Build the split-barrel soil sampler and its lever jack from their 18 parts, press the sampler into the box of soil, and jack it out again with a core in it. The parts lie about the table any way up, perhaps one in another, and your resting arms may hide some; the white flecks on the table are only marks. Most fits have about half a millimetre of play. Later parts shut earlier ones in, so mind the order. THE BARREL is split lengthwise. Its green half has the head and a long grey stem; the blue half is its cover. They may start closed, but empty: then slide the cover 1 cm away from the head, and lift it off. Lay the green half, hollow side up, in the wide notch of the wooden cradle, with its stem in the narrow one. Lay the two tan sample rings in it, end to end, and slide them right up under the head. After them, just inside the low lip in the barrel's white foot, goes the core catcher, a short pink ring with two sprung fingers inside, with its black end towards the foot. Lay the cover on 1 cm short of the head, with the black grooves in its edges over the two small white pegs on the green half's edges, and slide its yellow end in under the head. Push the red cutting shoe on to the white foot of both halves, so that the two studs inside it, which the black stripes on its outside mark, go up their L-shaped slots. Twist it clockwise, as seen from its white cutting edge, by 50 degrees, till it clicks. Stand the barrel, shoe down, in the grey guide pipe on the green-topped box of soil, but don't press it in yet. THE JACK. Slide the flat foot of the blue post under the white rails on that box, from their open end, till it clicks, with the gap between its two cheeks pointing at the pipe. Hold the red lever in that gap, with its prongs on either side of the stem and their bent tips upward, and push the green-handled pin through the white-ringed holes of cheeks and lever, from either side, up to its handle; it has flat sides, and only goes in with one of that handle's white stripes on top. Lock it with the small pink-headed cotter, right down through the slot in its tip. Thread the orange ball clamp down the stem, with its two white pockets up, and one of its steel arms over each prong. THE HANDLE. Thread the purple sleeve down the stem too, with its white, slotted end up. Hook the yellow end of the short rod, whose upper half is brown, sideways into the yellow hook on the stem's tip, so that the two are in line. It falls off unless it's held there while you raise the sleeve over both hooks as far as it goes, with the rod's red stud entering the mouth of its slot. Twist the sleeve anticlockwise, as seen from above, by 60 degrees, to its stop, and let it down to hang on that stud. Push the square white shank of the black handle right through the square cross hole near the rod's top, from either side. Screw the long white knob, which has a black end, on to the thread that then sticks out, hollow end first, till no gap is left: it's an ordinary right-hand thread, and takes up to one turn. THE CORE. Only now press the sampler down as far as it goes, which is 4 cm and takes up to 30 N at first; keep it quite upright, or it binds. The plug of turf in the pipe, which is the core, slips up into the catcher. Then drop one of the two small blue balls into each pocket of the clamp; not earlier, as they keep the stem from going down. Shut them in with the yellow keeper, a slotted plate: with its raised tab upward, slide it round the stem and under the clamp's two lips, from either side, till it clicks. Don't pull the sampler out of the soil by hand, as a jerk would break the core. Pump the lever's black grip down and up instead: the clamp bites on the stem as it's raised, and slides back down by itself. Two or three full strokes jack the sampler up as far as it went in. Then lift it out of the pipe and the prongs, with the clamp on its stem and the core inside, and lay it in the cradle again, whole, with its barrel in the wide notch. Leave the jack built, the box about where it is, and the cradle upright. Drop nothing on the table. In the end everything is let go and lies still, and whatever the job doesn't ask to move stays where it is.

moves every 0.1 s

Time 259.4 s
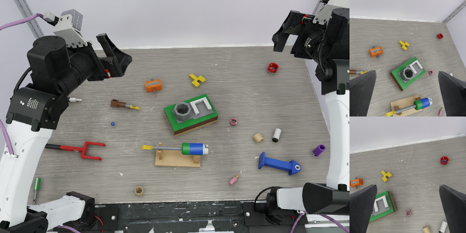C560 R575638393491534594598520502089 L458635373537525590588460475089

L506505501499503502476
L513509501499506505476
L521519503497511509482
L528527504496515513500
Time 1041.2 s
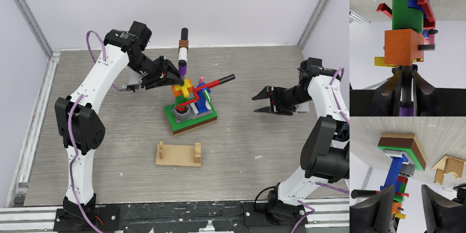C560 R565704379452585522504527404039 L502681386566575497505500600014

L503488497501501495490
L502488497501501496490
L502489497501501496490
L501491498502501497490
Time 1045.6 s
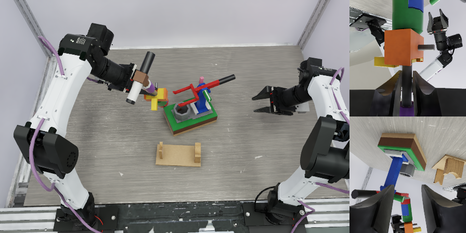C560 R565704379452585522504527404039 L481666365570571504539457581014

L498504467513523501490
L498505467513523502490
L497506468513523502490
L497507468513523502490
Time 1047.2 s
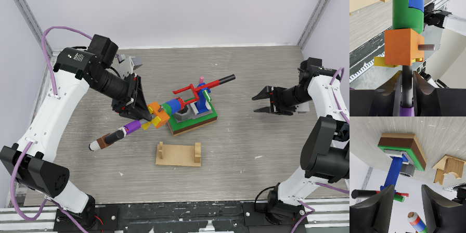C560 R565704379452585522504527404039 L480668346572570500569429488014

L503527499519521503490
L505529501519521503490
L505530502519521503490
L505532503520520503490
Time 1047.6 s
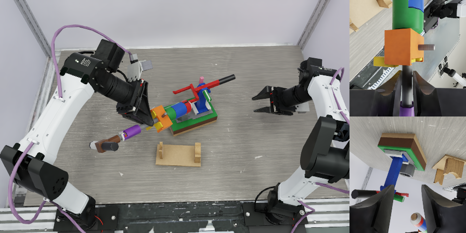C560 R565704379452585522504527404039 L482672346572569498565432465014

L505533505520520503490
L506534506521520503490
L507535507522520503490
L508536509522519503490
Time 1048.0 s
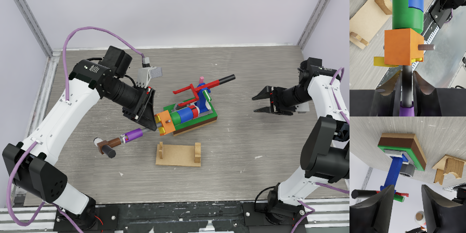C560 R565704379452585522504527404039 L484680346573569497553441440014

L508537509522519503490
L509536509523519502490
L509535510524519502490
L509535509524519502490
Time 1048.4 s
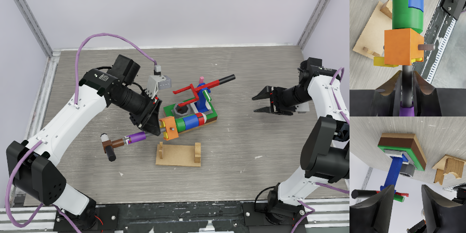C560 R565704379452585522504527404039 L486687347573568496541451423014

L510534509524519502490
L510534509525518501490
L510534509525518501490
L510535509525518501490
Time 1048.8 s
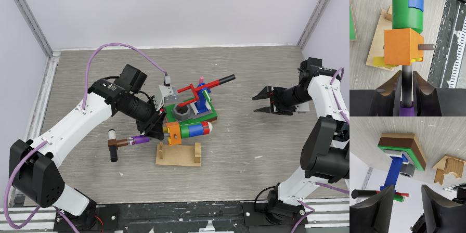C560 R565704379452585522504527404039 L489695347573568495525467409014

L511533510526518501490
L512536510526518500490
L511536508525517500490
L508529508521513501490
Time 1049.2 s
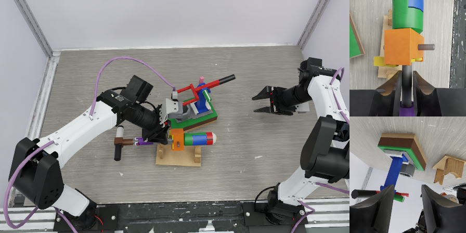C560 R565704379452585522504527404039 L493704347574567494507484402014

L506525509517509501490
L504520510513505501490
L503521510511503502490
L501522507508502503490
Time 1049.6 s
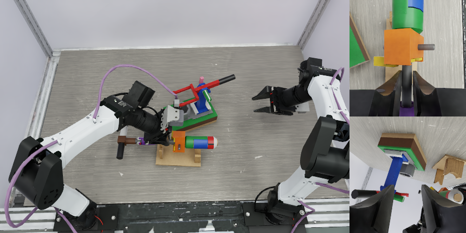C560 R565704379452585522504527404039 L494708348575566495498494400014

L501521506507501503490
L501519505506501503490
L501520505505500504490
L501520505505500504490
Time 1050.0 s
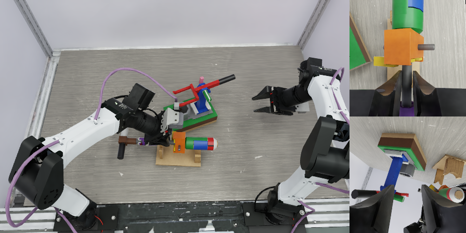C560 R565704379452585522504527404039 L494711348575566495496497400014

L500522504504500504490
L500521504504499504490
L499519504503499505490
L500516504503499505490
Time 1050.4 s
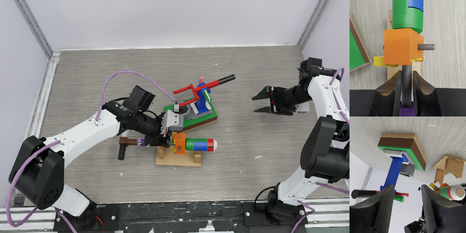C560 R565704379452585522504527404039 L494712348575566496496498400014

L500515505503499505490
L500515505503499505490
L500515505503499505490
L499514504502499504490
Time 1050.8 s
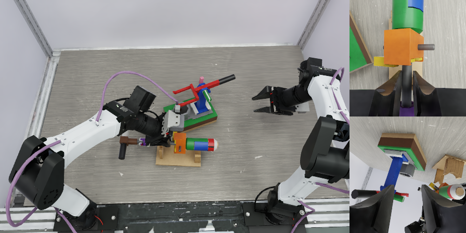C560 R565704379452585522504527404039 L495713348575566497496500400014

L498513503501499504490
L497511502500499503490
L498506501
hold
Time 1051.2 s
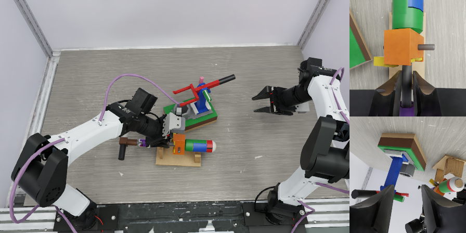C560 R565704379452585522504527404039 L494716349572569498497500400014

hold
L501498499
L501498499
L501498499
L501498499
L501498499
L501498499
L501498499
hold
L500502500
L500505501
L500509501499499499490
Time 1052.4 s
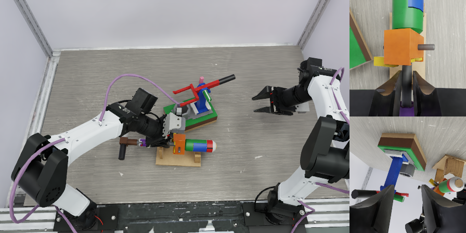C560 R565704379452585522504527404039 L494716349572569498497501400014

L500512501
L499512500
L500512500
L500511501
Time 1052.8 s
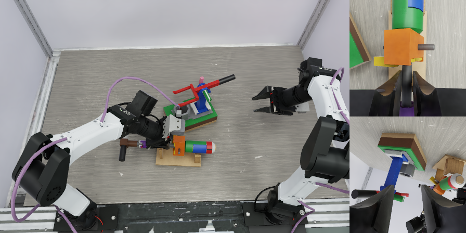C560 R565704379452585522504527404039 L494719349573569498497501400014

L501510501
L500510501
L501509499
L501508499499500499490
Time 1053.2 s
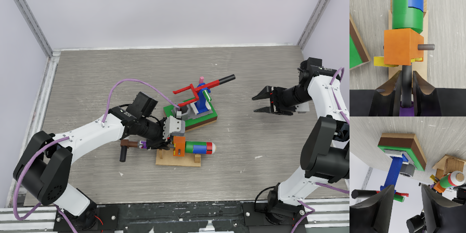C560 R565704379452585522504527404039 L494721349573569499497502400014

L501506499
L501505499
L501504499
L501504498
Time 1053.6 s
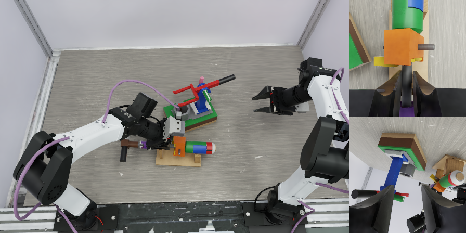C560 R565704379452585522504527404039 L494721349573568499497502400014

L501504498
L500504498
L500503498
hold
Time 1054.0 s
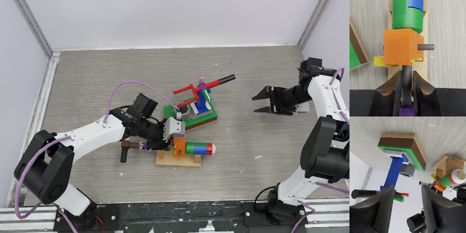C560 R565704379452585522504527404039 L494722349573568498496501400014

hold
hold
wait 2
L500499500499500500522
L500500500499500500522
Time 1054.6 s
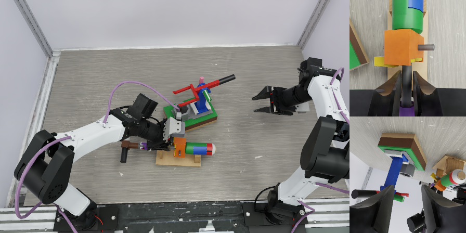C560 R565704379452585522504527404039 L494722349573568498496501400015

L500500499499500500520
L495503499499499503500
L493505499499498505500
L493506499499498505500
L493505499499498505500
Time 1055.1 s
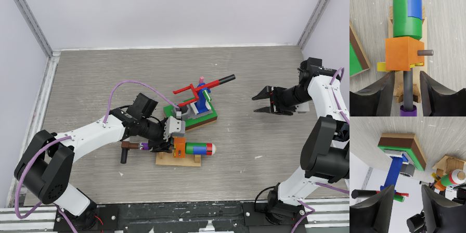C560 R565704379452585522504527404039 L496721349576565497495502400035

L493505500499498504500
L494504500499498504500
L497503501
L499501501
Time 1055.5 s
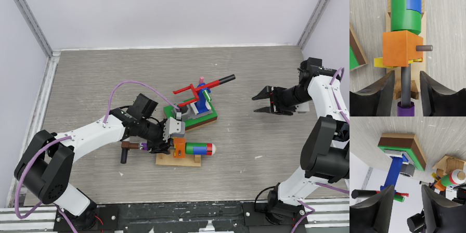C560 R565704379452585522504527404039 L495722349574568497496500400035

L500500501
hold
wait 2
L500493503501500498500
L499485506502500498500
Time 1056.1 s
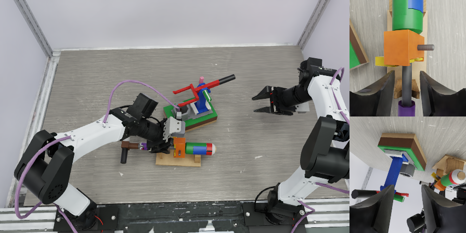C560 R565704379452585522504527404039 L494722349573568498497500400035

L496481506502500498500
L494478504502501498500
L489477502
L485475500
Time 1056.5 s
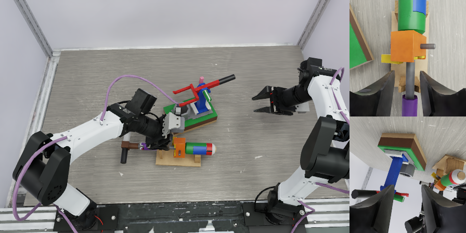C560 R565704379452585522504527404039 L494718350573568499498500400035

L483468499502502497500
L481463498501503497500
L478460497501504497500
L476459496500504497500
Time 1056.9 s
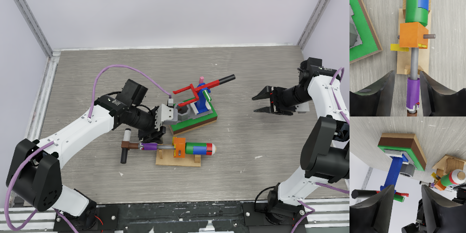C560 R565704379452585522504527404039 L488707353573568502500503400035

L468462498499505497500
L460464501499505498500
L455466504499505499500
L453468504499505499500
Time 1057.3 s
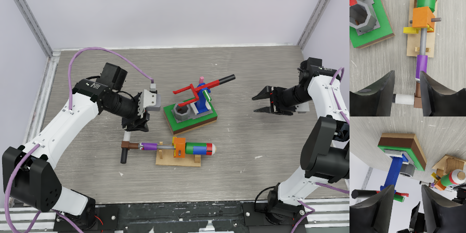C560 R565704379452585522504527404039 L476695358573568506502506400035

L457474501497506500500
L461480499495507500500
L473490494494507500500
L483495489494507498500
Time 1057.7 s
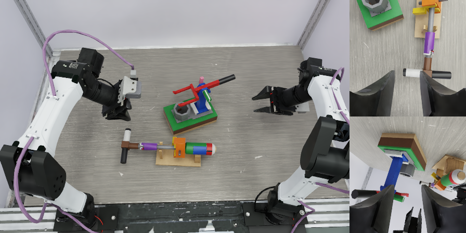C560 R565704379452585522504527404039 L463688361571570505501506400035

L491499486494506498500
L493498489495505497500
L493497493496504496500
L496498495496503496500
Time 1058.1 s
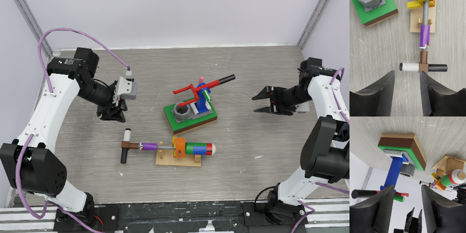C560 R565704379452585522504527404039 L460687360571571502498504400035

L499499494496503496500
L502499494497503496500
L503499495497502496500
L503499496498502496500
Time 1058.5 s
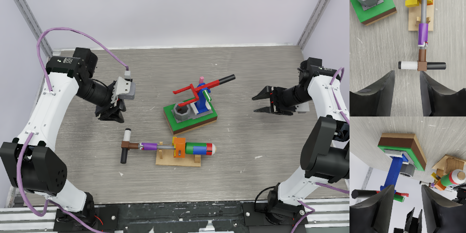C560 R565704379452585522504527404039 L460687359570571500497503400035

L503499496498502495500
L503499497498501496500
L502499498498501497500
L501500498
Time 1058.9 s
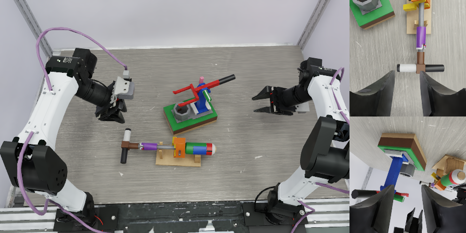C560 R565704379452585522504527404039 L460687359573568498496502400035

hold
hold
hold
hold
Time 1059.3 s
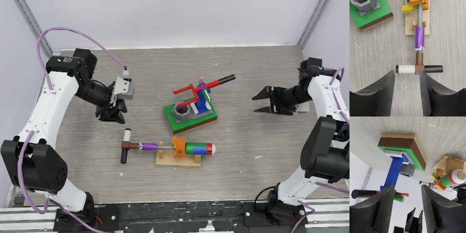C560 R565704379452585522504527404039 L460687358573568497496501400035

hold
hold
hold
hold
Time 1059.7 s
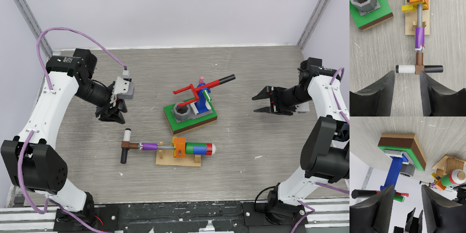C560 R565704379452585522504527404039 L460687358573568497496501400035

hold
hold
hold
hold
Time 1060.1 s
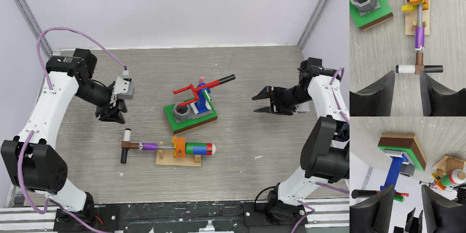C560 R565704379452585522504527404039 L460687358573568497496501400035

hold
hold
hold
hold
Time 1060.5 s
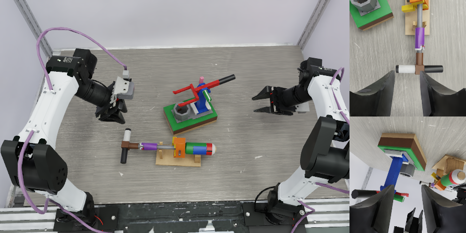C560 R565704379452585522504527404039 L460687358573568497496501400035

done
